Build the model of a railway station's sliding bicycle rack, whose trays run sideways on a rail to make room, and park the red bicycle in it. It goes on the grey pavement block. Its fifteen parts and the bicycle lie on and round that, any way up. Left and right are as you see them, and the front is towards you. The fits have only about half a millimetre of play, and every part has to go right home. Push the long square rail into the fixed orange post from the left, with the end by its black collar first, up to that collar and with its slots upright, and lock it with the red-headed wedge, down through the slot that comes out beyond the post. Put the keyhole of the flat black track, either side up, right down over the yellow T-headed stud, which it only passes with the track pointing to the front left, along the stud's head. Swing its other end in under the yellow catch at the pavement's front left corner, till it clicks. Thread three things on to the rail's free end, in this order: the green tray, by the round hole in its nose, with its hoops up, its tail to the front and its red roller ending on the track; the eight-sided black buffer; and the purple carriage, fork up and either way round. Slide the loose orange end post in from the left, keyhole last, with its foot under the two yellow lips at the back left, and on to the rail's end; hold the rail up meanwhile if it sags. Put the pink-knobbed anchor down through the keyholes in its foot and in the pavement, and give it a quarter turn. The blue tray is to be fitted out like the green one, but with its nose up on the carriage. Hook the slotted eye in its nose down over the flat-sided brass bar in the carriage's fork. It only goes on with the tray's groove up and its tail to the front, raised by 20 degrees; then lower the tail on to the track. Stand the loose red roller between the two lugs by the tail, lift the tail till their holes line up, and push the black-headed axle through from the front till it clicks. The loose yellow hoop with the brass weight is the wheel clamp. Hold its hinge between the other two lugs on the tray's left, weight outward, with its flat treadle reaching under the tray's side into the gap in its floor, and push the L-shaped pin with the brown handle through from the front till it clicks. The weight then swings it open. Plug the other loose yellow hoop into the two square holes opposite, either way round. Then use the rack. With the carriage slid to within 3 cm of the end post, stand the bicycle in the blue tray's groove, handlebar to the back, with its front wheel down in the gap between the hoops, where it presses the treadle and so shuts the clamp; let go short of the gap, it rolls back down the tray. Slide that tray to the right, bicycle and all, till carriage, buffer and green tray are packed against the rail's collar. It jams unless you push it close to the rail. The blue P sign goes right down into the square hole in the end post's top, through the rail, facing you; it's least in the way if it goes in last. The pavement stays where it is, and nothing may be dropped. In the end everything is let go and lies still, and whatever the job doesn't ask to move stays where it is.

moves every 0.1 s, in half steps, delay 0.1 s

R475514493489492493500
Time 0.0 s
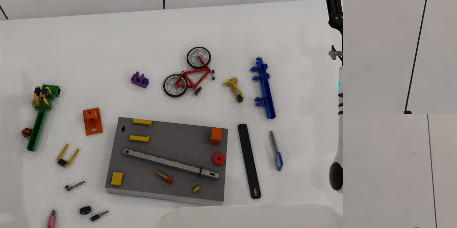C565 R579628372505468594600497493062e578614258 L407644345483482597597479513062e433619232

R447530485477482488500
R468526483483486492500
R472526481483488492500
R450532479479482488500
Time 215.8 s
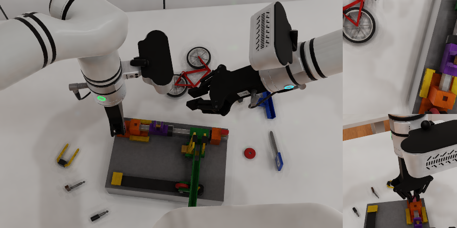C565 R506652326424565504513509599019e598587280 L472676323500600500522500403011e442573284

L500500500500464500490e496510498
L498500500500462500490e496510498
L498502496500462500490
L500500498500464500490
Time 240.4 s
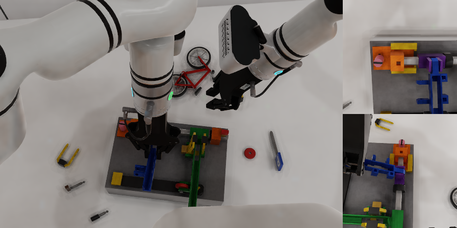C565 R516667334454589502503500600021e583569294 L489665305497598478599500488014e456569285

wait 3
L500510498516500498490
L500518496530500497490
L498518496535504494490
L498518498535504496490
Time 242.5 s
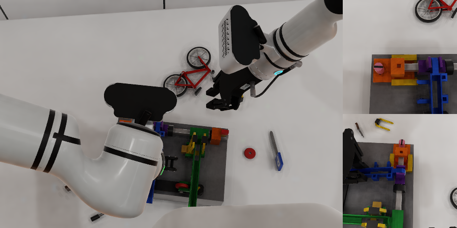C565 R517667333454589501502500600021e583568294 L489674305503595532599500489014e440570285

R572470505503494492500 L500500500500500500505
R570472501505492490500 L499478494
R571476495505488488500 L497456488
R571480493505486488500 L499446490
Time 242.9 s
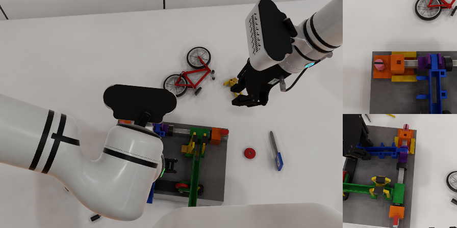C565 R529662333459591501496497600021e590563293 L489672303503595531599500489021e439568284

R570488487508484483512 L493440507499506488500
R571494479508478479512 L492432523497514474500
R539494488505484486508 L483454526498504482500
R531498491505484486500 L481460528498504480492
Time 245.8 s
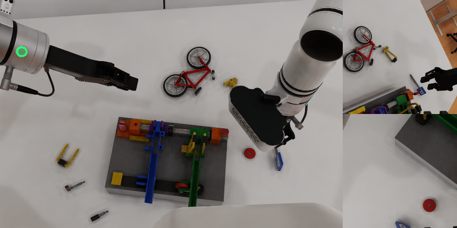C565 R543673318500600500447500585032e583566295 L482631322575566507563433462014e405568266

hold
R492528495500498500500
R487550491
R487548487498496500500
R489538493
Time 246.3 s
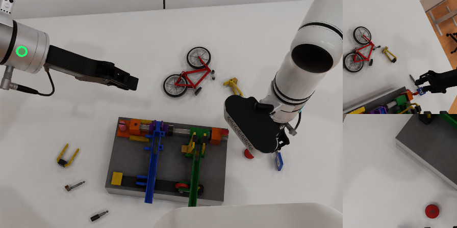C565 R541679317500600500446500584032e582569295 L482630322575566507563433462014e405568266

R492534495
R494532495e495534491
R496522498e499528492
R498518496
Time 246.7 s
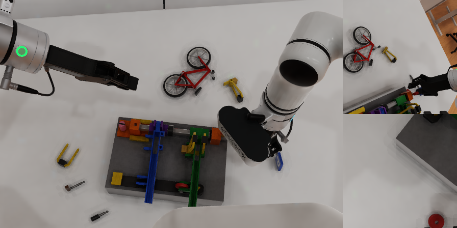C565 R540686316500600499445501584032e579575294 L482630322575566507563433462014e405568266

R500516498
R500516500
R500516500
R498512500
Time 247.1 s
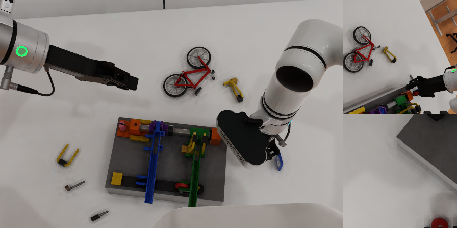C565 R540689316500600499445501584032e579578293 L482630322575566507563433462014e405568266

R498510500500500500496
R500510500
R500508500502498500469
R500504500502500500471
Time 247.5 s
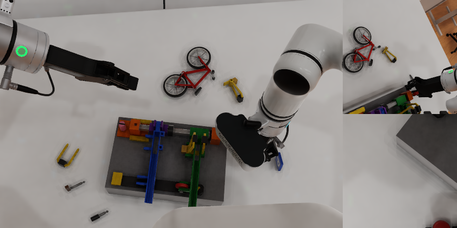C565 R540691316500600499445501583026e578579293 L482630322575566507563433462014e405568266

R498500500500500500479
R498500500500500500479
R498500500500500500479e504508496
Re504508496
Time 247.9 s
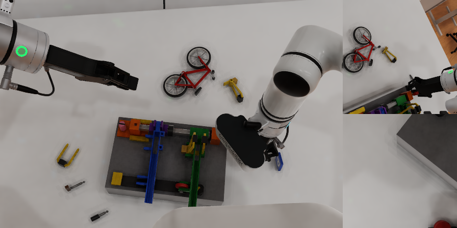C565 R540691316500600500445500583023e578579293 L482630322575566507563433462014e405568266

hold
hold
hold
R500468500
R498436500502500502490
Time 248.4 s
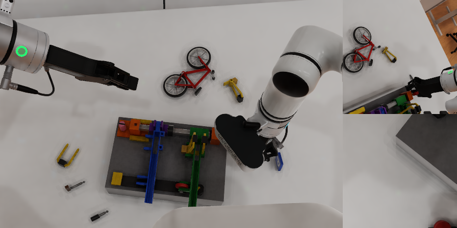C565 R540690315501600499445501583023e579579292 L482630322575566507563433462014e405568266

R480410514507502511490
R470400517511502515490
R458398522514504522490
R451402523516504524490
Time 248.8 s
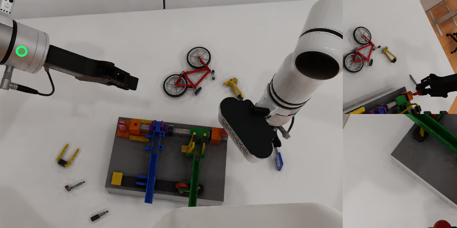C565 R534670316490599505447491584023e587569293 L482630322575566507563433462014e405568266

R445412525519504528490
R439418524519506530490
R439424524519506532490
R437428526519504532490
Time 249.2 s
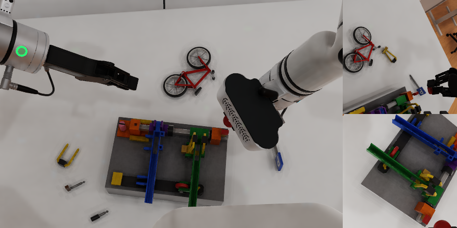C565 R521653320470594518455470584023e595563291 L482630322575566507563433462014e405568266

R439434524517506532490
R437434524519506532490
R439444522519504532490
R437454522517504532490
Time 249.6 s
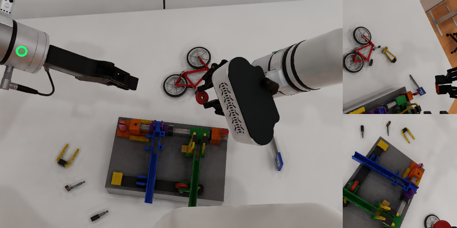C565 R510642324453584529466453581023e599563288 L482630322575566507563433462014e405568266

R454482515511504525490e510556481
R469502507508500517490e506554483
R481512504505502511490
R483506506505502509490
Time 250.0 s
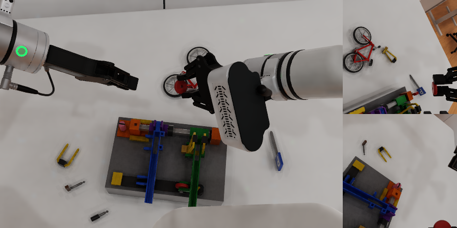C565 R502640327442573535475443578023e602572285 L482630322575566507563433462014e405568266

R485504507503502508490
R487504507503502506490
R487504507503502506490
R485504507503500508490
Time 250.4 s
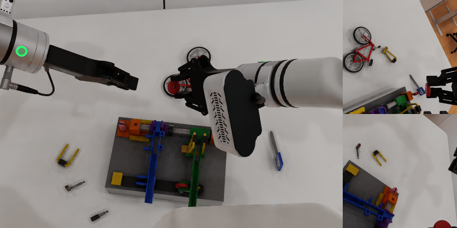C565 R499641327438569538479439577023e601577283 L482630322575566507563433462014e405568266

R491502505
R498498504
R499496506
R499496506
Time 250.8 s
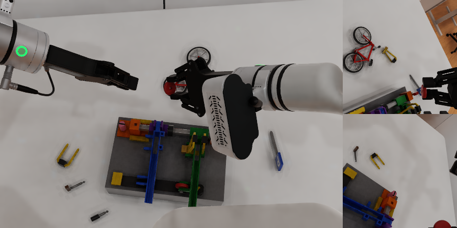C565 R498642327437568538480439577023e601579282 L482630322575566507563433462014e405568266

R500496504
R500496502
hold
hold
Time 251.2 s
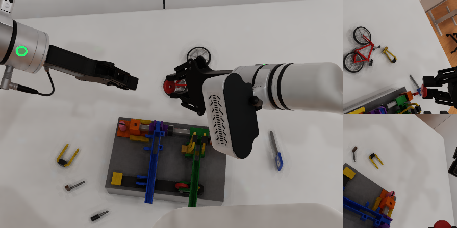C565 R498642328437567538480438576023e601579282 L482630322575566507563433462014e405568267

hold
L523514510
L540526518502498502500
L543528512
L534524505
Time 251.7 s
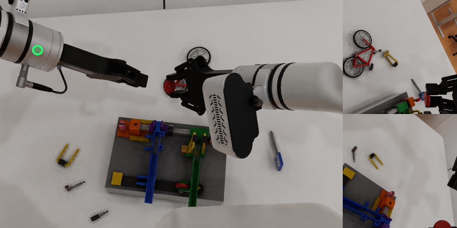C565 R498642328437567538481438576023e601579282 L487633324574567508564433462014e407569268

L530522505
L524522504
L518516502
L514514501
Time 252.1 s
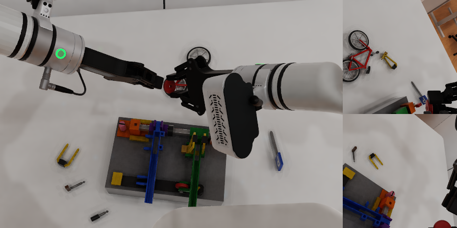C565 R498642328437567538481438576023e601579282 L492637326574567508564434461014e411572271

L512512501
L512514499
L512514499
L510512499
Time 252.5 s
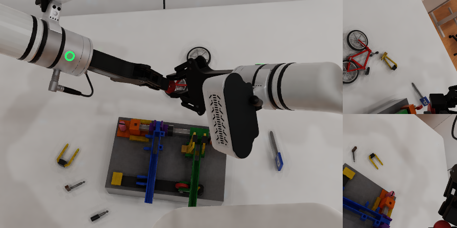C565 R498642328437567538481438576023e601579282 L495639326574567508564434461014e412573272

L508510499498500500495
L508510499498500500495
L506508499498500502488
L502506498500500502491
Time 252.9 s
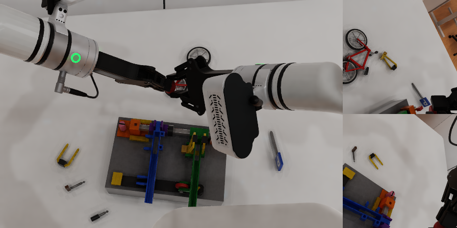C565 R498642328437567538481438576023e601579282 L496640326574567508564434462006e413574272

L502502498500500500495
L502502498500500500495
L502502498498500500495
hold
hold
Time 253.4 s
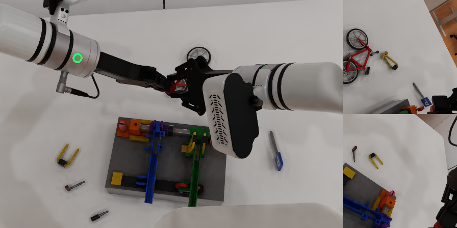C565 R498642328437567538481438576023e601579282 L496640326574567508564434462005e413574272

hold
hold
R498500500500500500514
R498498502500500500508
R498498500500500500505
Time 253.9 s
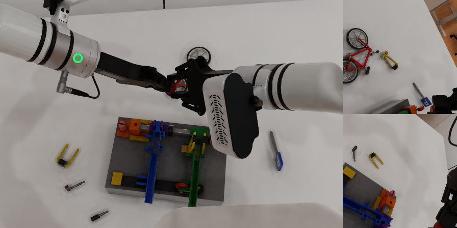C565 R498642328437567538481438576030e601579282 L496641326574567507564433462005e414574272

R502500500
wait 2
R511492495
R521480488
R534466479
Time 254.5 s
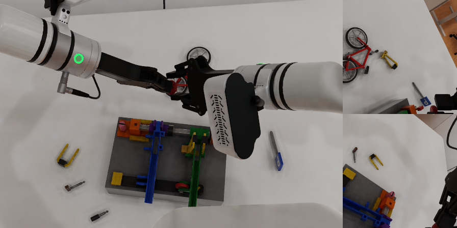C565 R498640327437567538480438576030e603578281 L496641326574567507564433462005e414574272

R545458474
R532474485 L493510487514510503495
R514494499 L487520474525522509495
R504502500 L481528468527524511495
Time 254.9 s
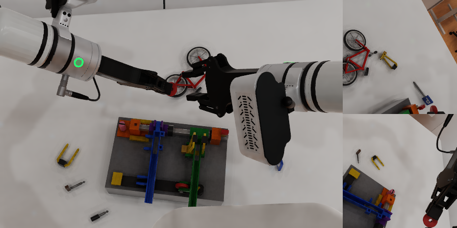C565 R504634323437567538481438576030e608573279 L495642323573568508562439451005e412574271

L483528470527524513495
L483528468527526513495
L483524468527526511495
L481526468525526511495
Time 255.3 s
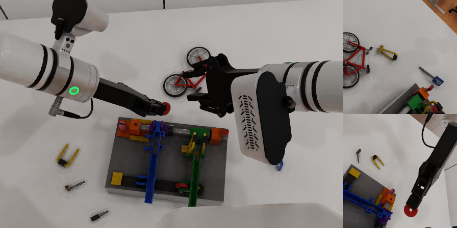C565 R504634324437567538481438576030e608572279 L493647318569572508557454431005e408575268

L481528468525526513495
L483528470525526513495
L483526468525528511495
L483526468525528511495
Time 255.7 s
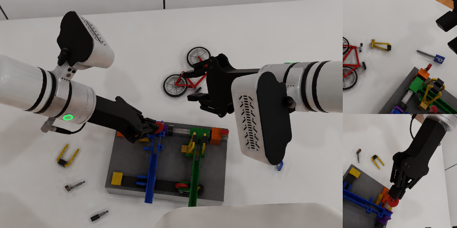C565 R505634324437567538481438576030e609572278 L490652312564576509544473414005e405575264

L483526468523528512495
L485526468523528512495
L485526470523528510495
L483526466523530510495
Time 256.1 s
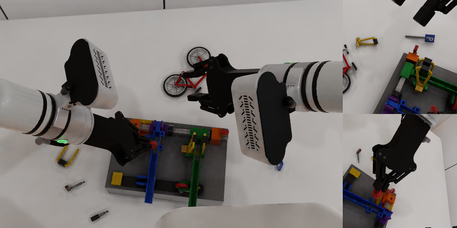C565 R505634324437567538481438576030e609572278 L487658305559580510523494403005e402576261

L483526468523530512495
L483526468521530512495
L485524470521528512495
L490514481513516507495
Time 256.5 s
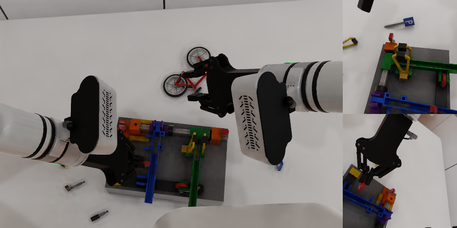C565 R505634324437567538481438576030e609572278 L484663299555583510504510401005e400576258

L493512485510514505495
L493516489510514505495
L493518485508512505495
L497514488508512503495
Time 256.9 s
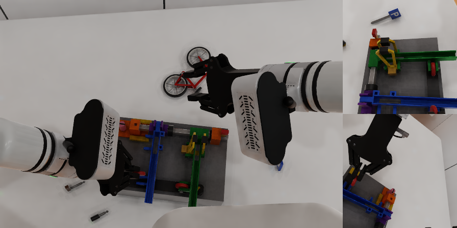C565 R505634324437567538481438576030e609572278 L482666297552585511493517402005e399576257

L501510490504508500495
L503510494
L502512500
L502516500
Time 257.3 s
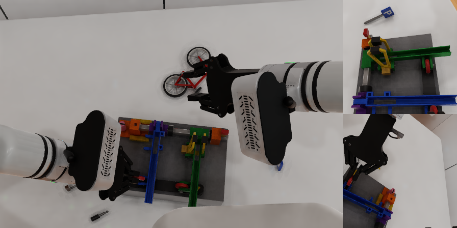C565 R505634324437567538481438576030e609572278 L481668295551585511489519403005e399577256

L502512500
L502508498
L502504498
L502502498
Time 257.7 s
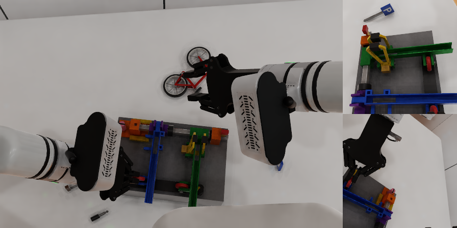C565 R505634324437567538481438576030e609572278 L481670296551585511489519402005e400578257

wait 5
L500504500500500502495
L500508500
L502508500
L500508502
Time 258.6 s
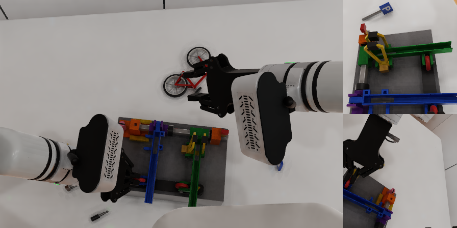C565 R505634324437567538481438576030e609572278 L482671295551585511489519402005e400579257

L500508502
L500508502
L500508502
L500506502
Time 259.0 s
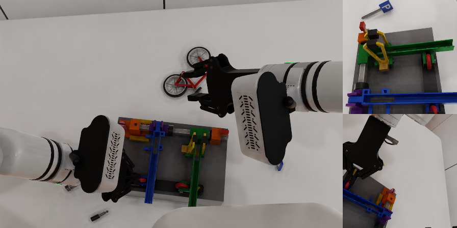C565 R505634324437567538481438576030e609572278 L482673296551585511489519403005e401580257

L500504500
L500504500
hold
hold
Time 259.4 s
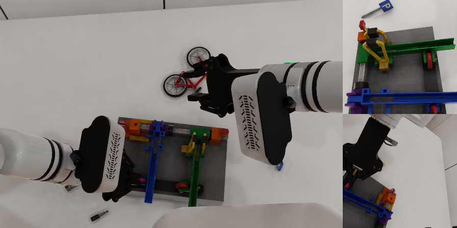C565 R505634324437567538481438576030e609572279 L482674296551585511489519403005e401581257

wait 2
R500504496509486495500 L498502500500500502514
R501506492515474488500 L498500500500500502507
R503506494516472486500 L484474496
R498502496517472488500 L474446495
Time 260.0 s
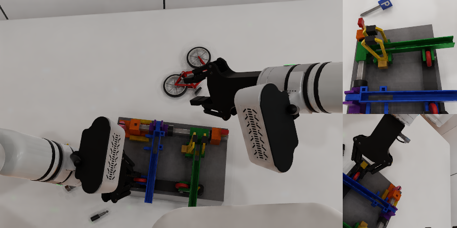C565 R505636322436569534465434567030e609568280 L481672295551586510488518402012e400579257

R500500498511484491500 L474454499
R498500496511482491500 L469482489493488507500
R499504492515472488500 L464494478484478516500
R503504494517470488500 L460502476486478523504
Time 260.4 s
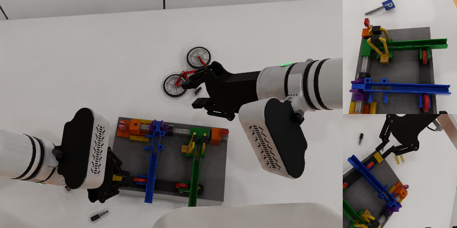C565 R505637321436571531451432555030e608563281 L476667293547588510495514401012e398574255

R500502496517470488500 L466506480488478523500
R501504494517470488500e491478509 L468510477486478523500
R499502494517468490500e491482507 L470508479488476523500
R499504492515470489500 L472510477490476523500
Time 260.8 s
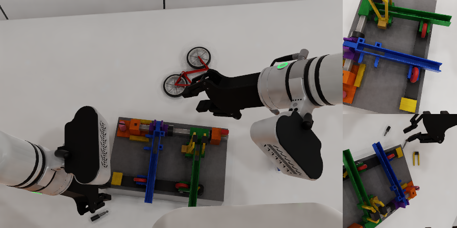C565 R506638319436573524433432528030e606556284 L467669288528596506517502401015e400570260

R500504496517472490500 L472510475490476523500
R499504494517468490500 L472510475490476523500
R501504492515468489500 L474510477492476523500
R499502494515470491500 L474510477494474523500
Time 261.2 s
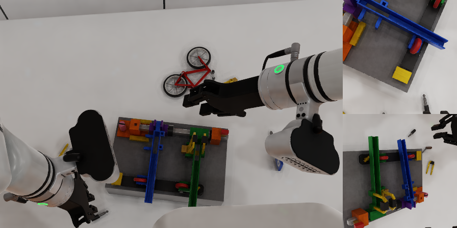C565 R506640317437575519424436502030e604554285 L460672282510599502537498407015e404571265

R501506492515470491500 L474510477494474523500
R499506490515468493500 L487504487497488514500
R499508488515468493500
R501510488515470493500
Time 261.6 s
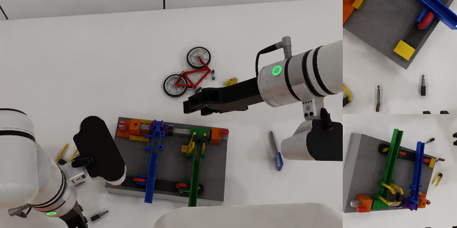C565 R507641316438577514422442475030e604555285 L457674279500600499547500412015e408573269

R501508488515468493500
R501508488515468493500
R499508490513470493500
R499508488513468495500
